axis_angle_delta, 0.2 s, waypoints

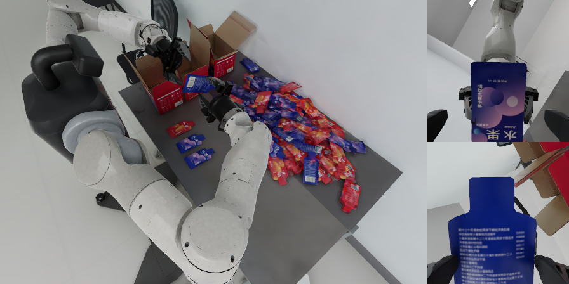R 335 -64 356, 7 100 0, -50 4 -87, 64. L 317 19 372, -7 -100 -1, -50 4 -87, 82. Camera 48 -517 837, 32 45 -83, 81 -59 0

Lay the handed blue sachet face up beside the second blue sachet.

right position: 0.0 0.0 0.0; gripper: 5.3
left position: -0.4 -2.2 0.0; rotation: -0.33 -0.83 -0.44 1.1; gripper: 8.2
